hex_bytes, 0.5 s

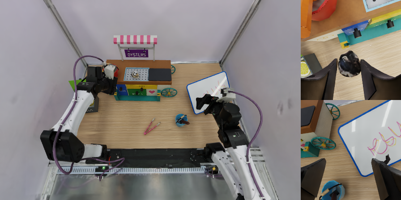R 283 639 372, -8 24 97, 96 27 1, 87. L -246 668 478, 20 71 68, 94 6 -34, 40. Camera 863, -2 86 51, 100 2 0

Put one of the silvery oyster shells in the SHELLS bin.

8008008008008008000006075A57B58F57B46DFA94
